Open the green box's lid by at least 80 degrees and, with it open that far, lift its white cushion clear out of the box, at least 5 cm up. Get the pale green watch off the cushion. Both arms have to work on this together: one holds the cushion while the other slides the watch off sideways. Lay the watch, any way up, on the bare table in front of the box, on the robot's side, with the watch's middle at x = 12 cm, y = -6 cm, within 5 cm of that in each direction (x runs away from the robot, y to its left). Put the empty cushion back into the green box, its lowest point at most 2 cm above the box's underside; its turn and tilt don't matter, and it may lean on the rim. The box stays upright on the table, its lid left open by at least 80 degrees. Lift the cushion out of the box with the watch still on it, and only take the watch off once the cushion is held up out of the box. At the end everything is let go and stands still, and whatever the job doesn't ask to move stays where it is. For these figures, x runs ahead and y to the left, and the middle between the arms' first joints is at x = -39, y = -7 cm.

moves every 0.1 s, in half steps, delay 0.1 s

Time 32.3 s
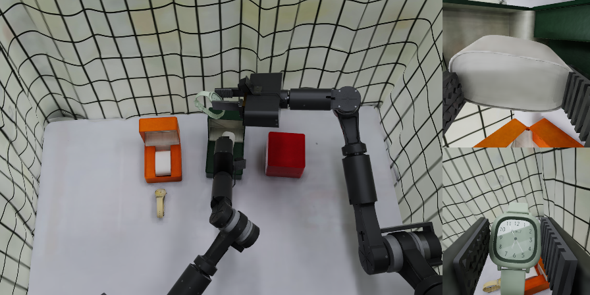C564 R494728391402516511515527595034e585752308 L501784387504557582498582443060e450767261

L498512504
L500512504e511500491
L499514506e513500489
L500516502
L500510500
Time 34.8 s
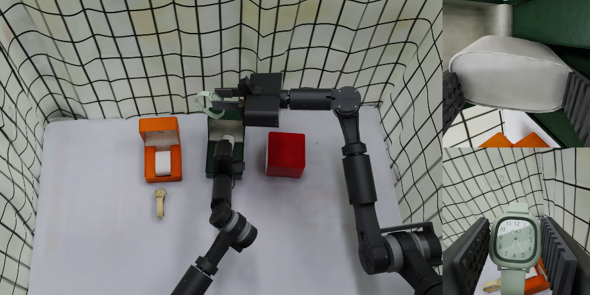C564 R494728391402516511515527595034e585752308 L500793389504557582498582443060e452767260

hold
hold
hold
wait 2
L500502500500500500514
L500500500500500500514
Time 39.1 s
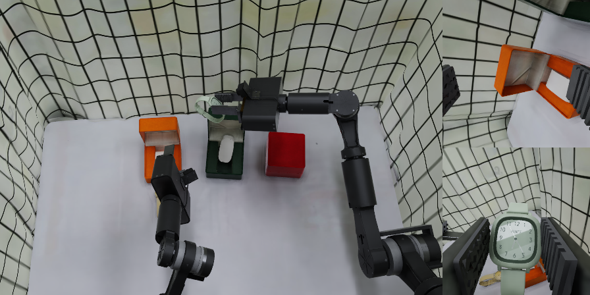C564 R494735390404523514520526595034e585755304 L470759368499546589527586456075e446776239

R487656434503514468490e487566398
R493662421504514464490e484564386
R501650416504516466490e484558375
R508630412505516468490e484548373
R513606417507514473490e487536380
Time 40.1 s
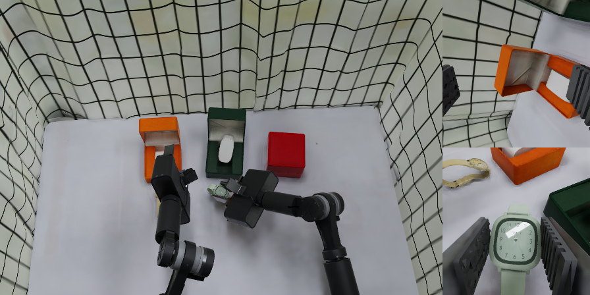C564 R497791360431562538548500588034e579775257 L470759368499546589527586456075e446776239

hold
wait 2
R500510500e495500493
R500528500e486496480
R500532498e484496478
R498518496e491498487
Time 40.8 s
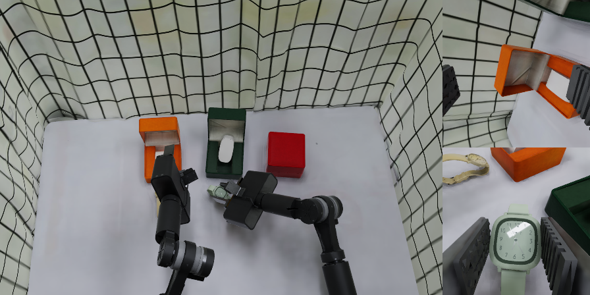C564 R496794359431561539548499588034e577775255 L470759368499546589527586456075e446776239

R498504498
hold
hold
hold
R500502500500500500529
R500500500500500500529
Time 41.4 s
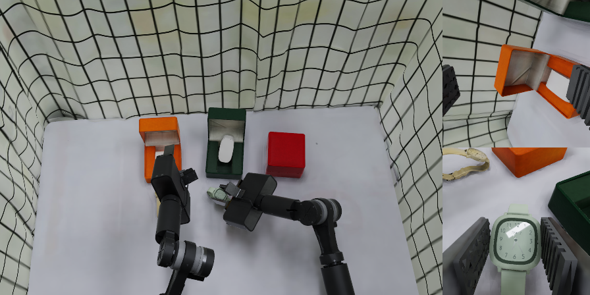C564 R496795359431561539549500587038e576775253 L470759368499546589527586456075e446776239

R500500500500500500520
hold
hold
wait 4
R504490498
R508478497
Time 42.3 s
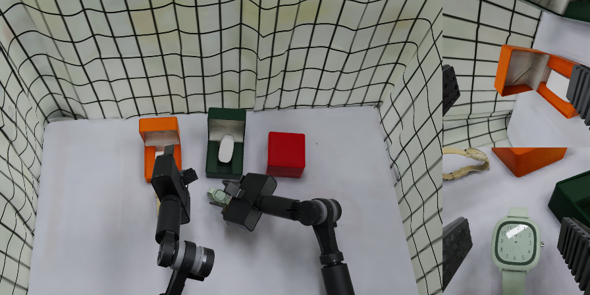C564 R496796359431562538548500588062e577775254 L470759368499546589527586456075e446776239

R510472497e534512518
R508474497e546514523
R514478500
R512476497
R508474497e526506517
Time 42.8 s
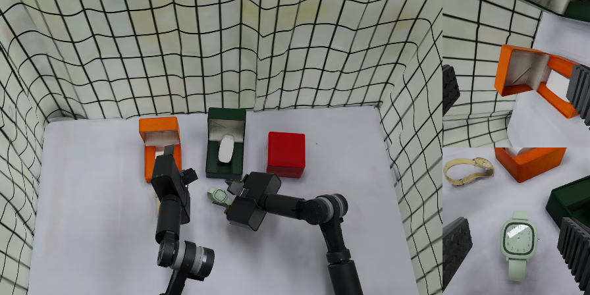C564 R498789357431562538548500588062e582776257 L470759368499546589527586456075e446776239

R508472497e534508522
R508486501
R504496502
hold
hold
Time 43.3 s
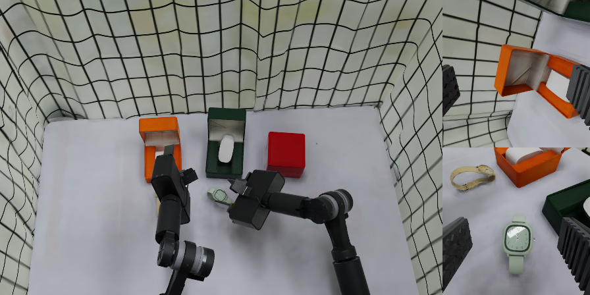C564 R500785357431562538548500587062e585777259 L470759368499546589527586456075e446776239

hold
hold
hold
hold
hold
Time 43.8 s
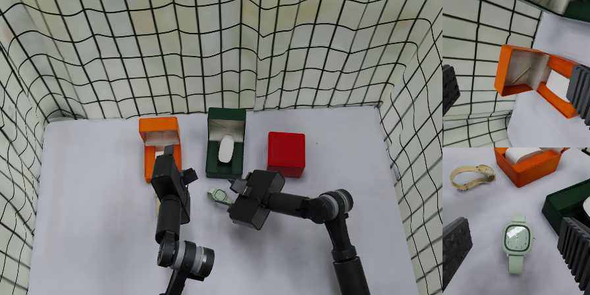C564 R500785357431562538548500587062e586777259 L470759368499546589527586456075e446776239

hold
hold
hold
hold
hold
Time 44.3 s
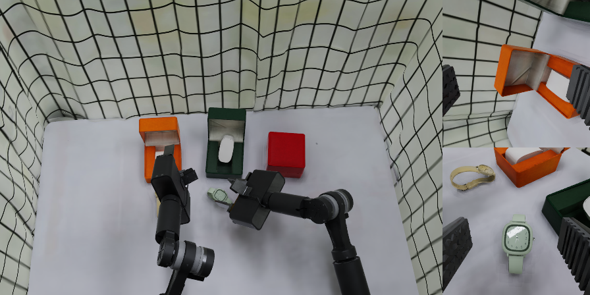C564 R500785357431562538548500587062e586777259 L470759368499546589527586456075e446776239

done
